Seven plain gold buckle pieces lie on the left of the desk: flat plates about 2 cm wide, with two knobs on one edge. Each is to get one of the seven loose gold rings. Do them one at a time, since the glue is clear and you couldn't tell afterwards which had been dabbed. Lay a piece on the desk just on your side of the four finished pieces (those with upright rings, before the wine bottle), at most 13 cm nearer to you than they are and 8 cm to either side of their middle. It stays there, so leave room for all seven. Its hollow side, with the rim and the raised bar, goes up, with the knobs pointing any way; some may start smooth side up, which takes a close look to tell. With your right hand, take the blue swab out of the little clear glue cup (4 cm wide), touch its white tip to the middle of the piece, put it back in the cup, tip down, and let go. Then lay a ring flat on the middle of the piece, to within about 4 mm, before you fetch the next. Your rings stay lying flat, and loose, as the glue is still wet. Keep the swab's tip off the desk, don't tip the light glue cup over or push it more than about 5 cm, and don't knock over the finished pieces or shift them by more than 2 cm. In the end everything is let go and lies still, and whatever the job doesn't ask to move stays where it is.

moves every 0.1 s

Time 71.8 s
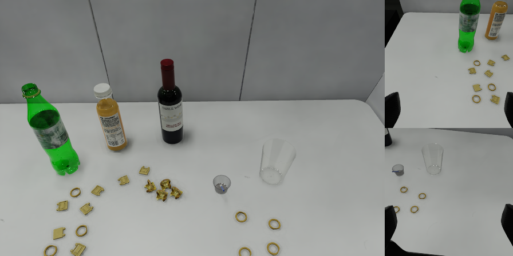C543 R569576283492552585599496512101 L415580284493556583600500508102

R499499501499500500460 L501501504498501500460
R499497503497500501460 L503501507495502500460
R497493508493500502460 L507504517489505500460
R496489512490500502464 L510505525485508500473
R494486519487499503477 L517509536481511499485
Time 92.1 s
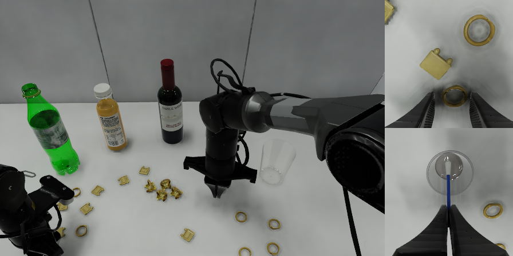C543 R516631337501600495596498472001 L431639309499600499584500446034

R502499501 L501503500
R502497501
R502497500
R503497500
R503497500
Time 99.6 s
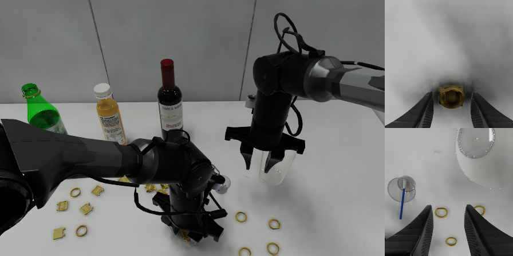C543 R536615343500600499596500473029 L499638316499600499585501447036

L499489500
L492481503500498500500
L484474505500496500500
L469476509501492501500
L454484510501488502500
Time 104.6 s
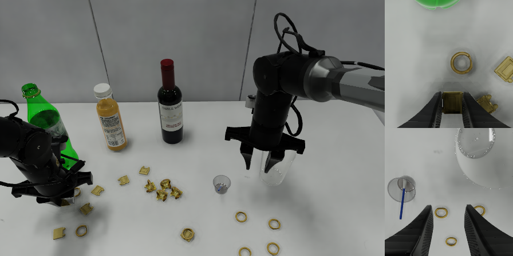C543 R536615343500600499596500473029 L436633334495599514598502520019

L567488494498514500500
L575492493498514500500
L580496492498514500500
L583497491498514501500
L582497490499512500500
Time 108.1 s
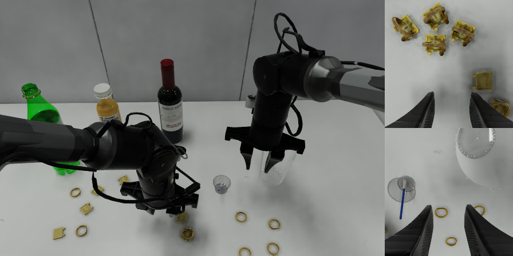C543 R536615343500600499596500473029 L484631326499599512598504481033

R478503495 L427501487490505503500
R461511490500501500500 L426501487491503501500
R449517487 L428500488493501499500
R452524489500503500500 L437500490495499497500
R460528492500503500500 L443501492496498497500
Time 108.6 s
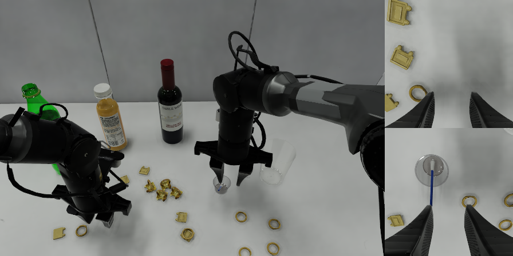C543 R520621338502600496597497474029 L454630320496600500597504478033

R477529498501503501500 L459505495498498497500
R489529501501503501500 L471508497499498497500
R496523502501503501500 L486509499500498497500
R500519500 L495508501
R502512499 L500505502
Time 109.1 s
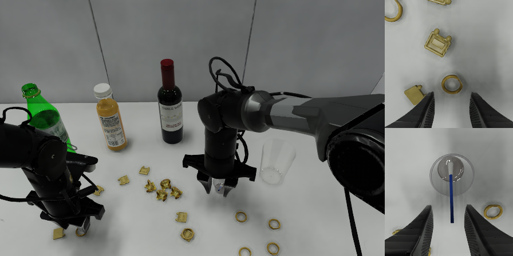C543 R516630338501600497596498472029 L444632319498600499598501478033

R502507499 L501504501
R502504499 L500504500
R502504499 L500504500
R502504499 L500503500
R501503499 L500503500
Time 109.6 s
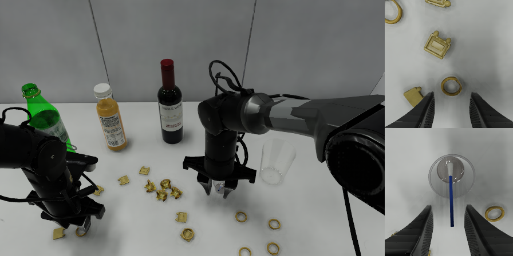C543 R516631338501600498596498472029 L444632319499600499598501479033

R501502499 L500503500
L500502500
hold
hold
hold
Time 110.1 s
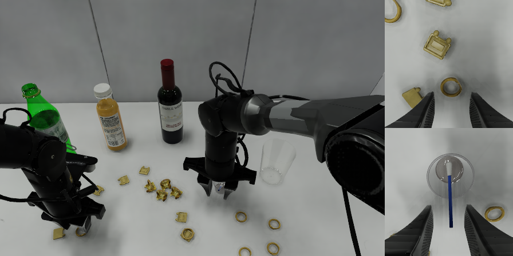C543 R516631338501600497596498471029 L444633319500600499598500480033

R500499500500500500470
R500499500500500500470
R500499500500500500484
hold
R500493500
R500487500
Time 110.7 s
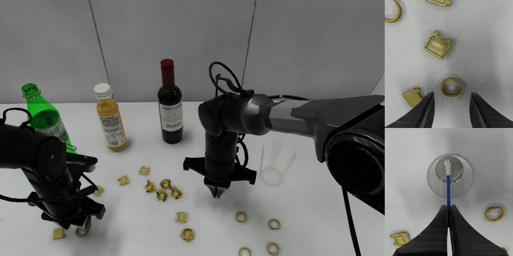C543 R516631338501600497596498471001 L444633319500600499598500480033

R499476501
R499466501
R488467494
R478473486501499501499
R461483473501498501499
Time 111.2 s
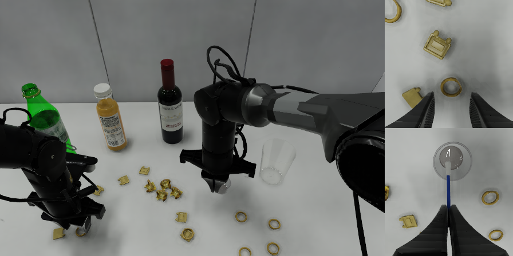C543 R513624336502600497596497471001 L444633319500600499598500480033

R449488463501497501499
R445490459502497502499
R446491460502498502499
R461497470
R474503480
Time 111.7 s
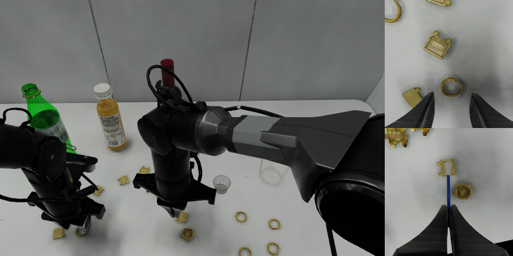C543 R494622320501600498597499474001 L444633319500600499598500480033

R489512489
R497518495
R500519496
R501517497500499499499
R500510498
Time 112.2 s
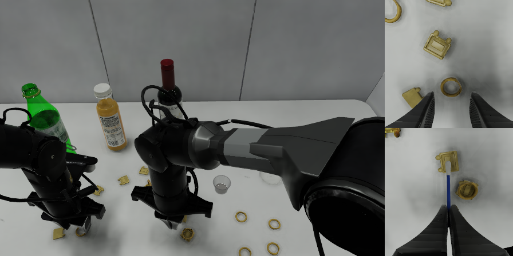C543 R493628318501600498596498473001 L444633319500600499598500480033

R499504499
R499501499
hold
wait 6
R500504500
R500508500
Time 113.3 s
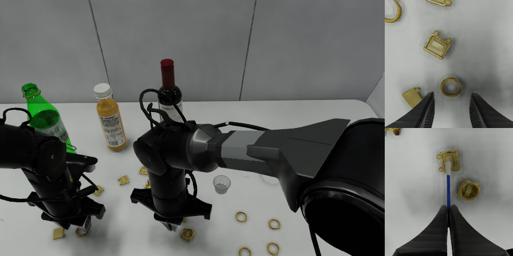C543 R493629318501600498597498474001 L444633319500600499598500480033

R501509500
R501509500
R500506501
R500504501
R500503501
R500503501
R500504501
R500504501
R500503501
R501503501
R500503501
R500497500
R500491500
R508480507
R516470513499500500499
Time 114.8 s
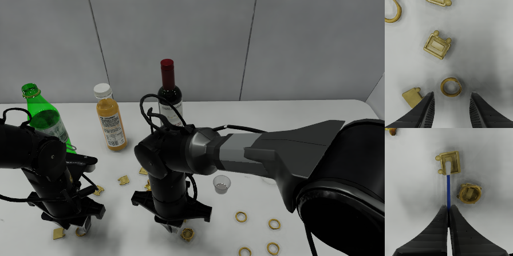C543 R494631318502600498597498474001 L444633319500600499598500480033

R529466526498500500499
R540463536
R546471541499501502499
R548478541
R539484534499500503499
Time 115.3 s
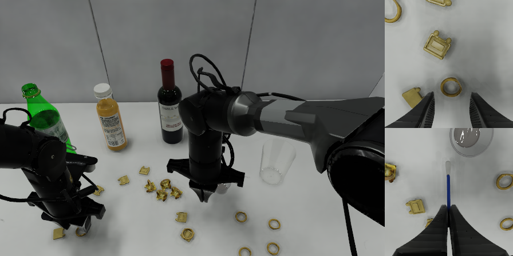C543 R511625333502600496596497472001 L444633319500600499598500480033

R530487526
R516495515 L499504500500507500500
R506503506 L499508499500514500500
R500510501 L499512499500515500500
R498514499 L499515499500513500500
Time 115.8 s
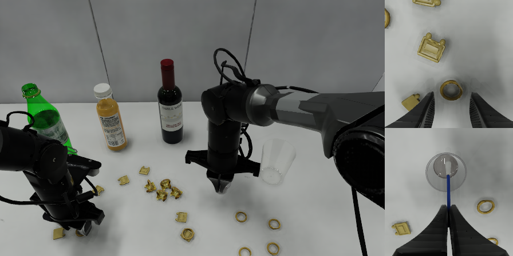C543 R517628338501600495596498473001 L444635319500600498595500468033

R498512498 L499515499500508500500
R498508498 L499513500500504500500
R499501499 L499508500
R499497499 L499504500
R499496499
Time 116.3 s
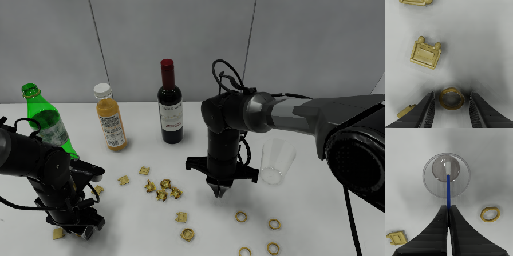C543 R517631338501600495596498473001 L444639319500600498593500464033

R498496499
R498496499
R498496499
R498497499
R499497499
R499497499
R499497499
R500497499
R500498499
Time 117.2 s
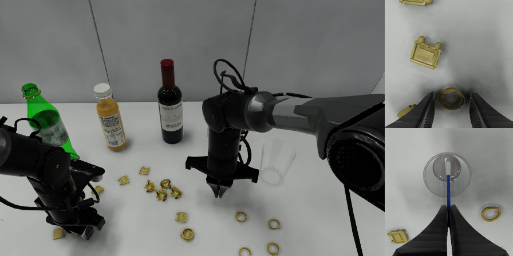C543 R517631338500600494596499473001 L444639319500600498593500464033

R500498500
R500498500
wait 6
R500499500500500500529 L499501499500500500485
R500499501500500500529 L499501499500500500485
R500492501500500500520 L499501499500501501491
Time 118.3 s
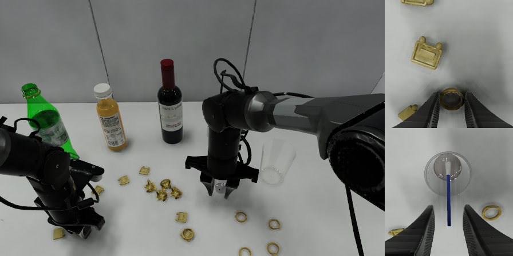C543 R517631338500600495596499473028 L444639319500600498593500464024

R500485501 L500500499500501501495
R510472504 L500494499500501500495
R521461507502500500500 L500488499500500500495
R540459512504500500500 L511478501499501501505
R556461518505500500500 L523469504
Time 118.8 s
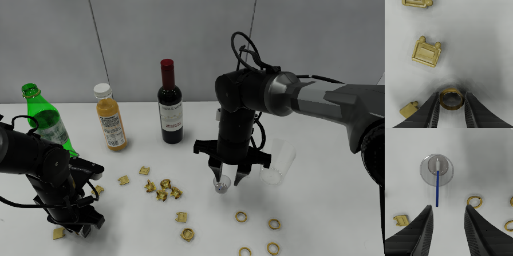C543 R523618340498600498596502472029 L445636319499600498593500464024

R557476516503500499500 L544472508498502501500
R551489512 L559477512
R532498505499499497500 L572486514
R517501501498498497500 L579493513499498502500
R507501499499498498500 L581496513499495501500
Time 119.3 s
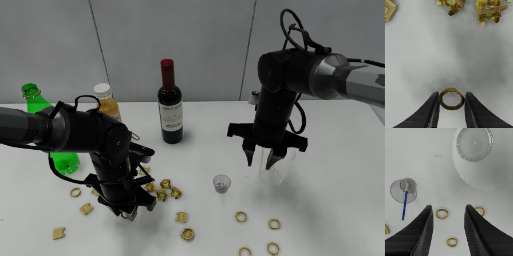C543 R537614344498600500596502472029 L472631325499600497593500462024

R505501499 L579496512500493501500
R505501499 L568496510501493500500
R505501499 L559496508502493499500
R503500500 L537499503501494500500
R503500500 L520503500500496501500
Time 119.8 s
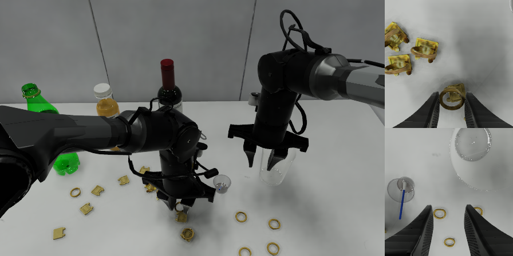C543 R537614344499600500596501473029 L496633329500600499595499470024

L506504497
L501504496
L501500497
L501498498
L502497498
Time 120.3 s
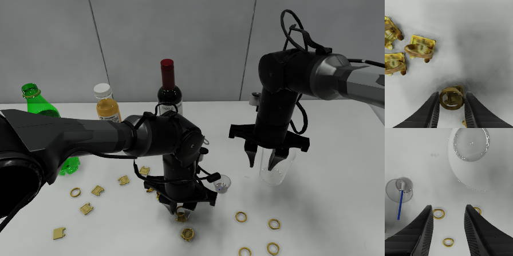C543 R538614344499600500596501473029 L496635328499600497596500471024

L502497499
L502497499
L502497499
L502497499
L501497500
L500497500
L500498501
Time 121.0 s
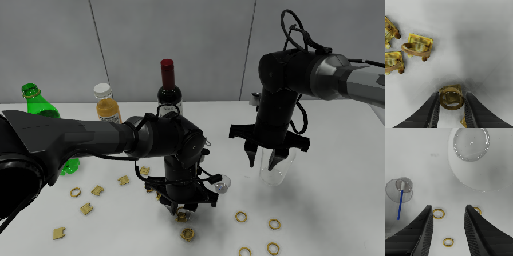C543 R538614344499600500596501473029 L497635328499600498596501471024

L500498501
L501498501
L501498501
L501498501
L501498501
L501498501
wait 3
L500500498
L499501496
L498503494
L497505493
L497510495
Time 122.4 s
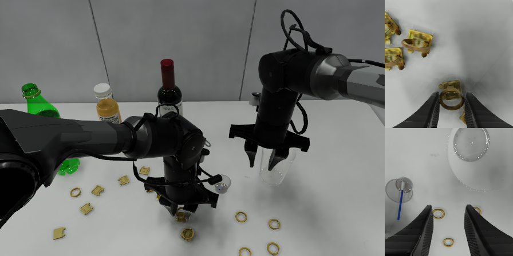C543 R538614344499600500596501473029 L497634327499600498596501471024

L498512497
L498513498
L498514498
L498512497
L497511497
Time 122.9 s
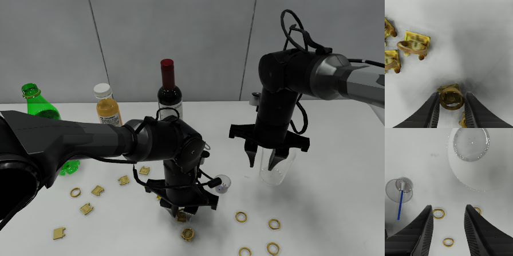C543 R538614344499600500596501473029 L497636327500600499596500471024

L497509497
L497509497
L497509497
L497509497
L497507497
L498504498
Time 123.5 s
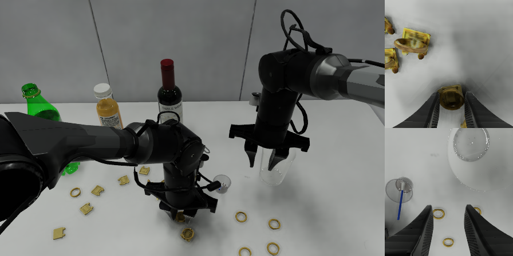C543 R538614344499600500596501473029 L496638326499600498596501471024

L499502499
hold
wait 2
L500500500500500500514
L500499500500500501514
L500494501500500500509
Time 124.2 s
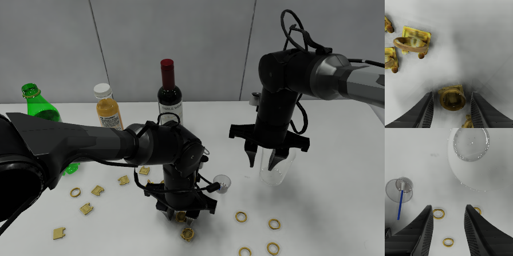C543 R538614344499600500596501473029 L496638326498600498596501471036

L500487501
L494479500499495494500
L488472499499490489500
L475475497500480480500
L467481499502471473500
